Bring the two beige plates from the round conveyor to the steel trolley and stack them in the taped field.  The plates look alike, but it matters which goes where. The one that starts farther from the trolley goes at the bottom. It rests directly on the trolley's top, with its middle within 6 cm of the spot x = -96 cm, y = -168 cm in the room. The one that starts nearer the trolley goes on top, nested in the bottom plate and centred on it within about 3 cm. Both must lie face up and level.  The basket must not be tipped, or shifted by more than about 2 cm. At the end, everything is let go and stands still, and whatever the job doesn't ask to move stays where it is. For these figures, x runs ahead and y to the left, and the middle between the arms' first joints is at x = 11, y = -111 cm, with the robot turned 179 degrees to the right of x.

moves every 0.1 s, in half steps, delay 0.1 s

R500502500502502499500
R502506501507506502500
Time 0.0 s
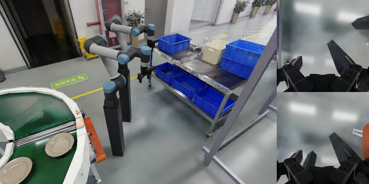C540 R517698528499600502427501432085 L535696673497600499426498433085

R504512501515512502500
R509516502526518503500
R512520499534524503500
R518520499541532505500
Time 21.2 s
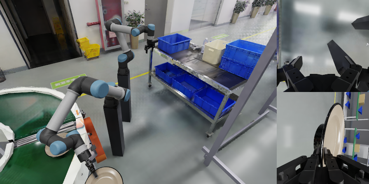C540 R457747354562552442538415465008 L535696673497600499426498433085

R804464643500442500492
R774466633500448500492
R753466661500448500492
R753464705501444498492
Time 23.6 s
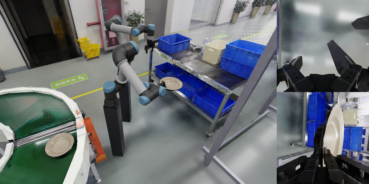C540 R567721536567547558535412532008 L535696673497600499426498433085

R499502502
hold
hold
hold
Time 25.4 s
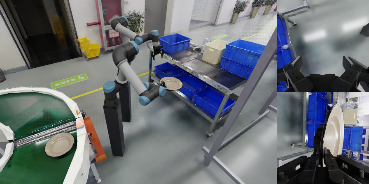C540 R567721536566547558535412531008 L562705639523595479405518476085

L551528386491548467500
L542528384490548465500
L534526384492548463500
L526526387492548463500
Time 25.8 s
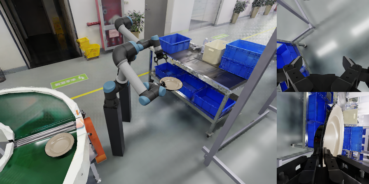C540 R567721536566547558535412531008 L571709619535587465408538503085

L518522393493546460500
L509520398493546460500
L500518402493542460500
L493516410494540462500
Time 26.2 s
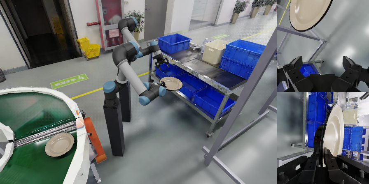C540 R567721536566547558535412531008 L573712600543575449424561525085

L485514419495536462500
L482512428496534464500
L477510434496532464500
L475508442495528468500
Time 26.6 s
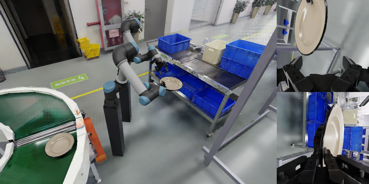C540 R567721536566547558535412531008 L571714587547563438444575535085

L474506451496526470500
L475506461497520474500
L477506469498518478500
L481506476497514482500
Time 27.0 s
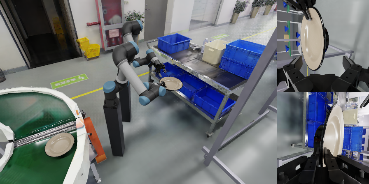C540 R567721536566547558535412531008 L567714579548552430465585539085

L485504483499510488500
L491504490498506492500
L495504495
L498504499
